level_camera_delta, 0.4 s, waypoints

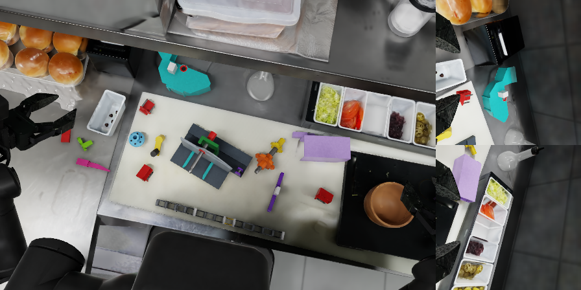R 481 845 121, -11 57 81, 99 -1 14, 60. L -386 857 319, 48 57 66, 81 -1 -59, 60. Camera 1110, 0 97 24, 100 0 0

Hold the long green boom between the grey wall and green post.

R500500500500500500470 L500500500500500500475
